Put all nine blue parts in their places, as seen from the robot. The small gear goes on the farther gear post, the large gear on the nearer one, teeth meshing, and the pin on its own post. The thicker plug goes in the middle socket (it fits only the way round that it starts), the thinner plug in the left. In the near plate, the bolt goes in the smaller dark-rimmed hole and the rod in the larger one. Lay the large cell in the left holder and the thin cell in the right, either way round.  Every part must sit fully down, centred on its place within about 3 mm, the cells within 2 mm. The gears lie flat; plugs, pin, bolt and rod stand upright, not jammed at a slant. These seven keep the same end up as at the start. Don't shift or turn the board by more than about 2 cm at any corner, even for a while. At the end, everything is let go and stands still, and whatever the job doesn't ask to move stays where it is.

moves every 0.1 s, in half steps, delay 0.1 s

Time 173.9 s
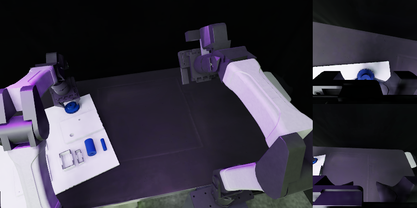C551 R531626382480568571597502526073 L408674390484591539592500539050

L502496501
L502496501
L502496501
L502496501
L500498500500500500468
L500498500500500500468
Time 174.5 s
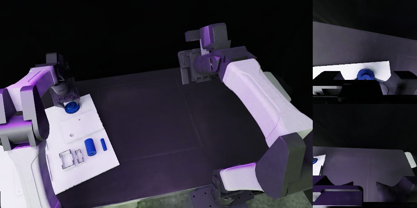C551 R531626382480568571597502526073 L408674390484591539592500539038

L500498500500500500481
L500500500500500500490
L500500500500500500490
L500500500500500500490
L499482504502500501490
L499464510504500501490
L499448504
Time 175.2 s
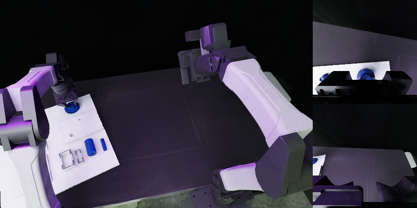C551 R531626382480568571597502526073 L408674390484591538592500539030

L498432499500500500490
L482428482
L467422469500496500490
L448440451
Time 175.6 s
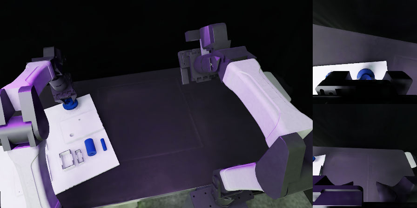C551 R531626382480568571597502526073 L407667390484591538592500540030

L436452443502494501490
L431468439502494501490
L433482438502496501490
L457488462
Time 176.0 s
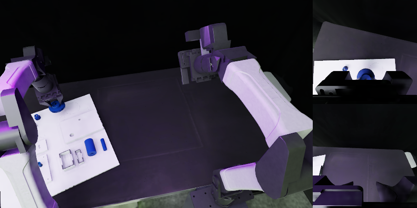C551 R531626382480568571597502526073 L395663380482592535589500545030

L458488466506500502490
L450480470510500503490
L457478475510500503490
L450476472510498503490
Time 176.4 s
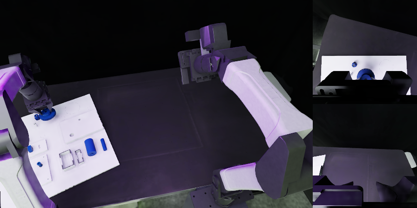C551 R531626382480568571597502526073 L389665372483593533589500547030

L447476476509498505490
L453480475509500505490
L462482480507500504490
L476492489510502503490
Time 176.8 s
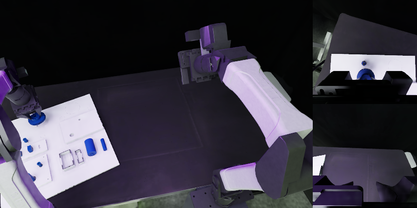C551 R531626382480568571597502526073 L381665367481592533587500549030

L488498498510502503490
L495504503508502502490
L494502507507502504490
L491498510509502505490
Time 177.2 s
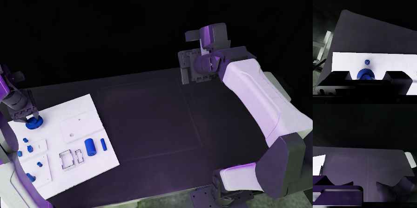C551 R531626382480568571597502526073 L380667365482592533587500549030

L489502507509502505490
L490498505508500502490
L490498505508500502490
L488496505507500504490
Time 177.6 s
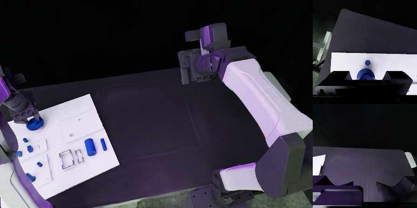C551 R531626382480568571597502526073 L379669365482592534587499549030

L490496505507500504490
L494494505505500504490
L494490507505500504490
L494490507506500502490
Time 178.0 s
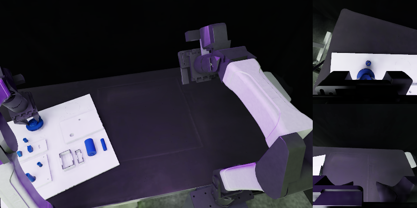C551 R531626382480568571597502526073 L379670365481592535587499549030

L494490505506500502490
L494490505506500502490
L494490505
L497490503
L499490502
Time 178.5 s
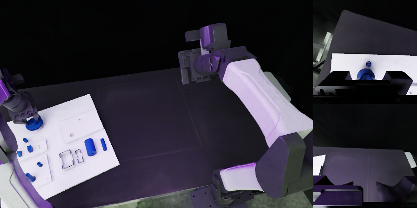C551 R531626382480568571597502526073 L378670366481591536587499549030

L499492502
L500494500
hold
hold
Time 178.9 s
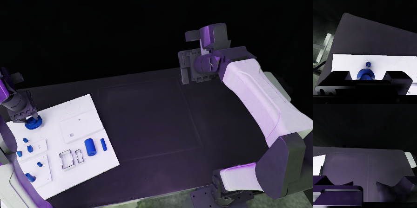C551 R531626382480568571597502526073 L378668366480591537587499549030

hold
L500506500
L498508499498502499490
L498510499
L498512499
L499514502
L499518504496500499490
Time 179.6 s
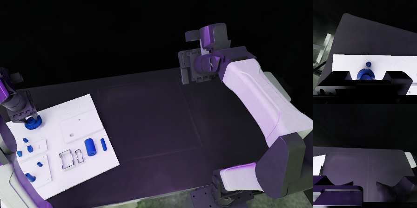C551 R531626382480568571597502526073 L378668366481591538588499548030

L499516502
L499516502
L499516502
L499516502
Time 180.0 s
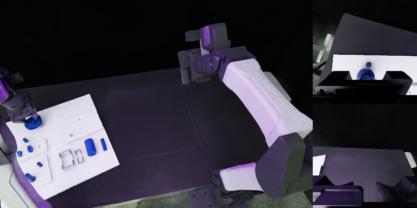C551 R531626382480568571597502526073 L378668366480591538588499548030

L499516502
L501516502
L499516502
L499510504
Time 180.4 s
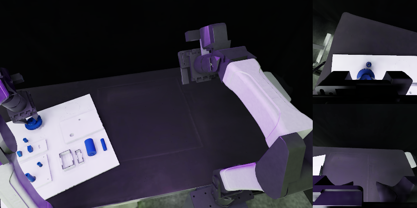C551 R531626382480568571597502526073 L378670366481591536588499548030

L499502504
hold
hold
hold
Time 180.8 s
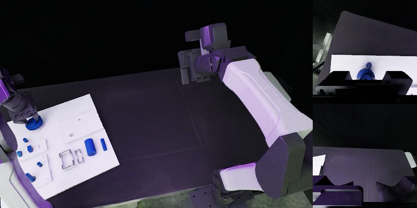C551 R531626382480568571597502526073 L378671366481591537588499548030

hold
L500504500
L500508500
L500512500
L500516500
L501518498
L501520498
L501522498
L501524498
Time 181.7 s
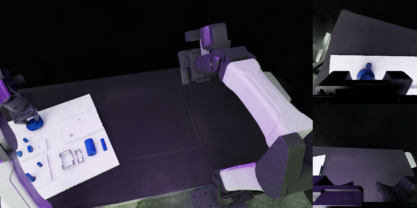C551 R531626382480568571597502526073 L377672367482591536588499548030

L501522498
L501518496
L499514496
L499512496
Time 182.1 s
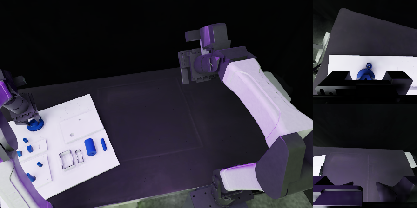C551 R531626382480568571597502526073 L378673367482591536588498548030

L501512496
L501510496
L501508496
hold
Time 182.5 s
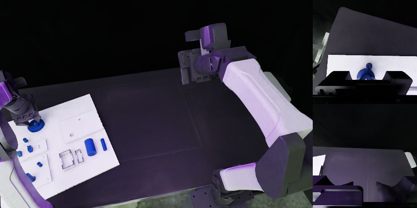C551 R531626382480568571597502526073 L378674366482591536588498548030

hold
hold
L501500498500500500514
L500498500500500500513
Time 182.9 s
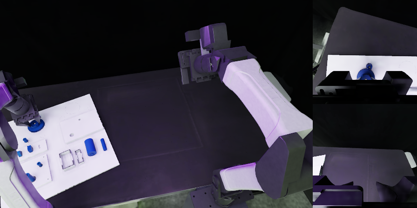C551 R531626382480568571597502526073 L378675367482591537588498548031

L497478503502500501511
L493456510505500504500
L498440506502500501500
L502426501
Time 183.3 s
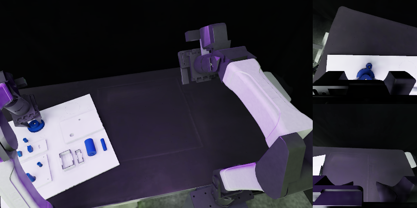C551 R531626382480568571597502526073 L378674366482591536588499548041

L520412489498502499500
L542406477
L565418463497502497500
L582434462497504497500
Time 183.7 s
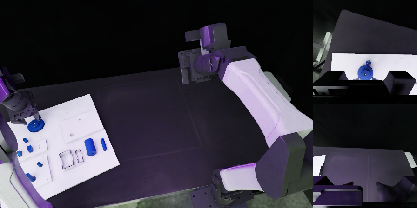C551 R531626382480568571597502526073 L381666365482592535588499547041

L571458465
L573480457493500494500
L573490453492498493500
L563488458493498496500
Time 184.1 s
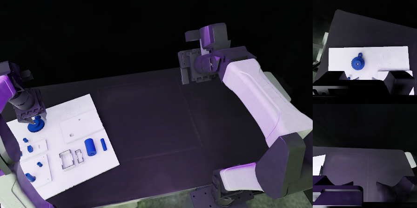C551 R531626382480568571597502526073 L392663359484593533589499545041

L568478462497500497500
L573474466499500498500
L562476467
L567478466499498498500
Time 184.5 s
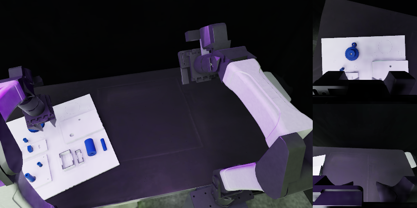C551 R531626382480568571597502526073 L403663354486594530591499543041

L570482461497498495500
L563484463
L570484461497498495505
L573482459497498497505
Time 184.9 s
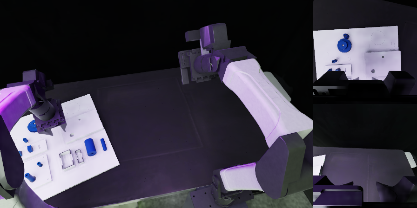C551 R531626382480568571597502526073 L413663349488595528591499541043

L566484461
L571486459495498496500
L571488457493498494500
L565490457493496496500
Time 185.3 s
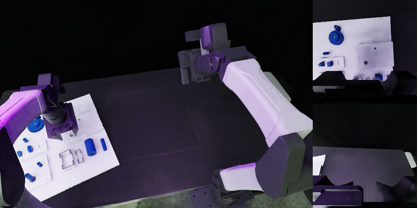C551 R531626382480568571597502526073 L424664344490596526592499539046

L565494457495496496500
L558496461499494498500
L550496465499494498500
L539494474501492498500
